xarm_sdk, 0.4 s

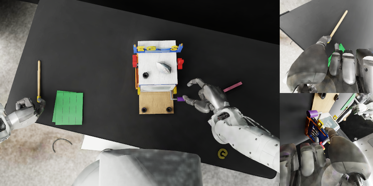R 430 -105 108, 8 72 -69, -99 14 3, 39, tips -49 -71 199, -46 -119 199, -24 -78 96, -5 -82 91, 16 -87 80. L 253 507 52, 77 24 -60, 30 -95 0, 27, tips -45 77 196, -44 111 196, -25 77 99, -5 79 94, 14 83 85. Camera 245 48 1012, 15 4 -99, 24 -97 0
right.set_servo_cartesian([429.6, -104.7, 108.4, 177.2, 46.2, -100.2])
right.set_gripper_position(357)
right.move_thumb(-49.2, -71.1, 198.8)
right.move_index(-46.1, -119.4, 199.5)
right.move_middle(-24.3, -77.7, 96.4)
right.move_ring(-4.6, -81.7, 91.3)
right.move_little(16.1, -87.3, 80.4)
left.set_servo_cartesian([253.1, 507.4, 51.9, 179.6, -53.3, 17.9])
left.set_gripper_position(244)
left.move_thumb(-44.8, 76.7, 196.4)
left.move_index(-43.9, 111.3, 196.1)
left.move_middle(-25.4, 76.8, 99.3)
left.move_ring(-5.3, 79.3, 94.0)
left.move_little(13.6, 82.9, 84.6)

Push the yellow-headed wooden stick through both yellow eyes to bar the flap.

right.set_servo_cartesian([429.4, -104.9, 108.1, 177.2, 46.1, -100.2])
right.set_gripper_position(387)
right.move_thumb(-48.8, -71.8, 198.6)
right.move_index(-46.1, -119.3, 199.5)
left.set_servo_cartesian([255.1, 507.9, 47.3, 179.2, -53.2, 18.1])
left.set_gripper_position(270)
left.move_thumb(-44.6, 77.2, 196.2)
left.move_index(-43.7, 110.7, 195.8)
